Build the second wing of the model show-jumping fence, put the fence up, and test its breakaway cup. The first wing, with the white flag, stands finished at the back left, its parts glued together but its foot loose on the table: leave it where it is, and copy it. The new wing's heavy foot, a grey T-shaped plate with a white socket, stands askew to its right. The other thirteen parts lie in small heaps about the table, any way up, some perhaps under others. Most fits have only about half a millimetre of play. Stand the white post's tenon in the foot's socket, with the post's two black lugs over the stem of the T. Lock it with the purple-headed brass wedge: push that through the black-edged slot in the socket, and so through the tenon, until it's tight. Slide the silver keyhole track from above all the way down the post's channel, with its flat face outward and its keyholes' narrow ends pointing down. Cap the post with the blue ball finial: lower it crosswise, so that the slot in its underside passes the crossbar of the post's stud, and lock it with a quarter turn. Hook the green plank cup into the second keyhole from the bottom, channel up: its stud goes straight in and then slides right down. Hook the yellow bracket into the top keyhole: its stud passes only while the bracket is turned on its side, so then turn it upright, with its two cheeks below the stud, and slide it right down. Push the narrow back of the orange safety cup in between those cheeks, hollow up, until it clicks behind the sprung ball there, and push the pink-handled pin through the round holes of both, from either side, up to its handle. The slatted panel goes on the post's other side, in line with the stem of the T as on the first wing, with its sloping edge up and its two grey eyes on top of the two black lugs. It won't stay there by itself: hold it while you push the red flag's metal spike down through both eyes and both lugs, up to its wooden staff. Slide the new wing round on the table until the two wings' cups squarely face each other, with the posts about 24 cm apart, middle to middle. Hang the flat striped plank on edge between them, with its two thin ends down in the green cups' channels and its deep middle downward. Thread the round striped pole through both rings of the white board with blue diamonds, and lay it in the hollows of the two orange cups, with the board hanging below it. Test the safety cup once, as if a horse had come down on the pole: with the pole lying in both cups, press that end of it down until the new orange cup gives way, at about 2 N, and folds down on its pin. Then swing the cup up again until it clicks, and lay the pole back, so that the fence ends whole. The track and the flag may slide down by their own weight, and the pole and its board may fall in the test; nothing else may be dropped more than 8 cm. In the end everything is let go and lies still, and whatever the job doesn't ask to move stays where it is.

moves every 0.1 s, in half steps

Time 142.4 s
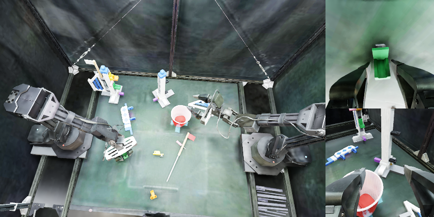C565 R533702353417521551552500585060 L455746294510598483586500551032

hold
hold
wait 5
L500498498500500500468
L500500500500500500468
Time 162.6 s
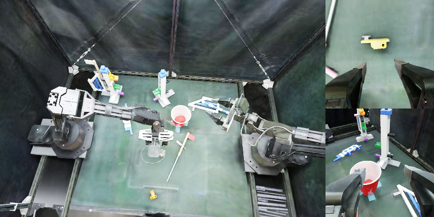C565 R552690342417521551552500585060 L495734305499597476400500504044

L501506486
L501500488
L501498490
L501498490
L501498488
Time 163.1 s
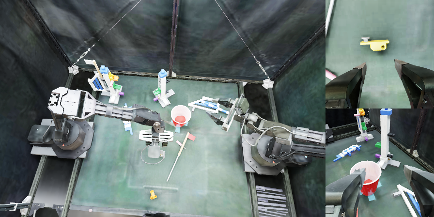C565 R552690342417521551552500585060 L495734304499597475400500505044

L501498490
L502496494
L502496498
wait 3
L502514496
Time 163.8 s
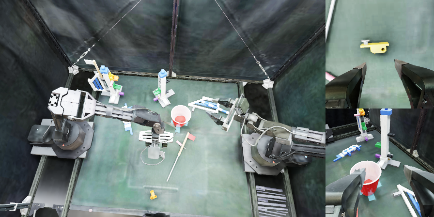C565 R552690342417521551552500585060 L495734303499597475400500506044

L503530492
L501550486500502500500
L497562482
L495554484
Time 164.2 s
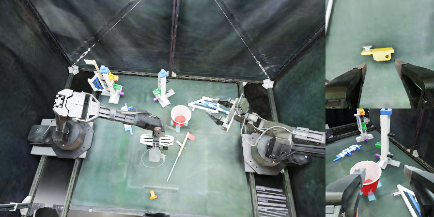C565 R552690342417521551552500585060 L496741301500597475400501507044

L493542488
L494528494
L492520497
L494514500
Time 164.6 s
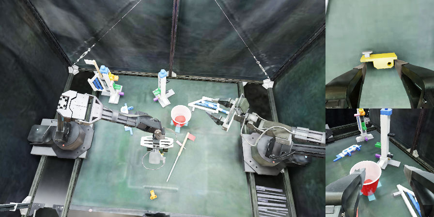C565 R552690342417521551552500585060 L496745300500597475400501507044

L492512501
L492510501
L492508501
L494506500
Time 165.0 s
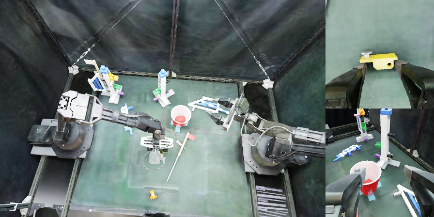C565 R552690342417521551552500585060 L496746300499597475400501507045

L492506501
L494506500
L496504500500500502494
L498502500500500502494
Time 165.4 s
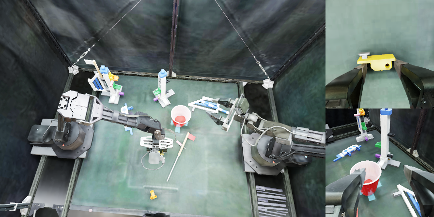C565 R552690342417521551552500585060 L495746300498597475400500507041

hold
hold
hold
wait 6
L500502500500500498461
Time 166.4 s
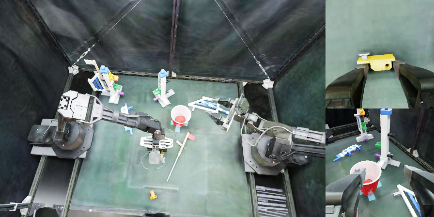C565 R552690342417521551552500585060 L495746300498597475400500507034

L500502500500500500461
L498502500502500500472
L498502502502500500472
L500502500500500500472
L500494498
L500486500
L500472502
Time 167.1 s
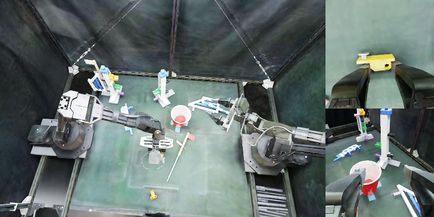C565 R552690342417521551552500585060 L495746300497597475400499507029

L500454504
L504438504
L510426503500498494490
L512440505499498492490
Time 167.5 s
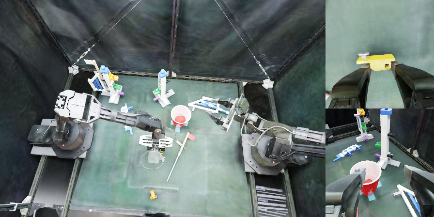C565 R552690342417521551552500585061 L493741300495597475400497507029

L512458503499498492490
L510470503499498492490
L510474503500498494490
L508474501500498494490
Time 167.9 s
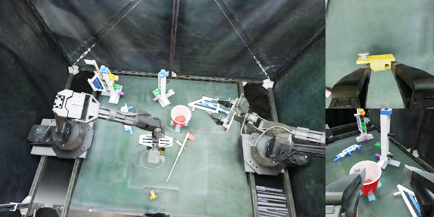C565 R552690342417521551552500585061 L493740300495597475400497507029

L510474503500498494490
L508480501
L506488502
L504494502
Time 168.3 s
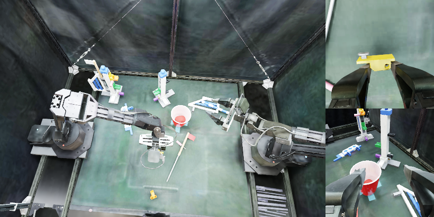C565 R552690342417521551552500585061 L495737300498597475400499507029

L502496502
hold
hold
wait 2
L500474502500498500490
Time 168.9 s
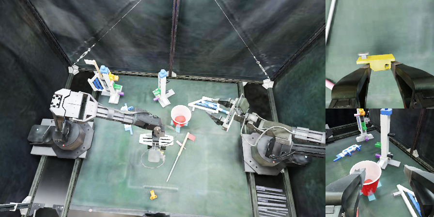C565 R552690342417521551552500585061 L495736300498597475400499506029

L502446506502494500490
L506436522504480502490
L507442536504468502490
L506456550506460502490
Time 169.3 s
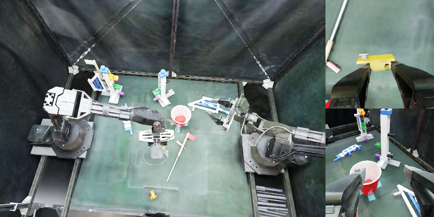C565 R552690342417521551552500585061 L496726304501597477400499491029

L506464554506458502490
L504470552506458504490
L504474550504458504490
L504474550504460502490
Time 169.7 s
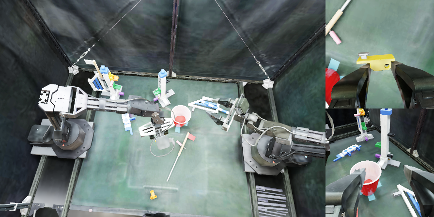C565 R552690342417521551552500585061 L497721313504598480407497464029

L502476550504460502490
L502476550506458500490
L500478550506458500490
L500478550504458500490
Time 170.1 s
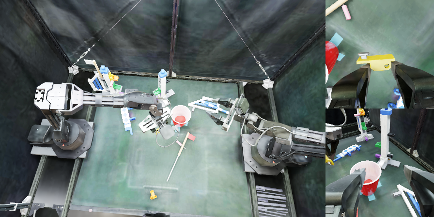C565 R552690342417521551552500585061 L497716321509598485420498440029

L500478550504458500490
L498478550504458500490
L496478550504458500490
L496478550504458500490
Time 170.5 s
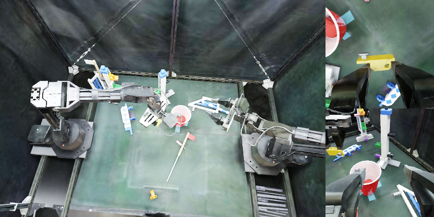C565 R552690342417521551552500585061 L496712330512599489439499421029

L496478550504458500490
L495478548502460498490
L496478550502458498490
L494478551504458496490
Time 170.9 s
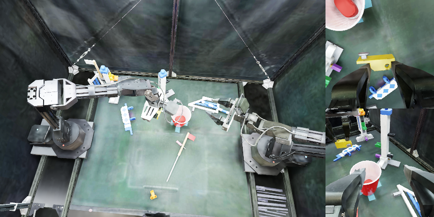C565 R552690342417521551552500585061 L495708338515599494463500407029

L494478551504458496490
L491480549504458498490
L492480551502458498490
L491480549502458496490
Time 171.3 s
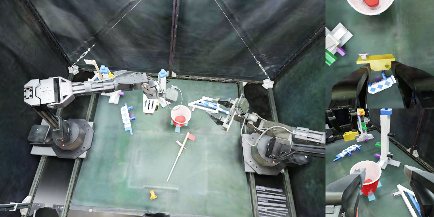C565 R552690342417521551552500585061 L493704346517598499490501401029

L490478551502458496490
L492478551504458496490
L492476551504458494490
L492478551504458494490
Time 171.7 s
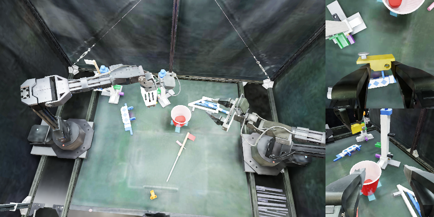C565 R552690342417521551552500585061 L491700354520598504518501402029

L492476551504460494490
L496478554502460494490
L498478554502462494490
L501486540502474496490
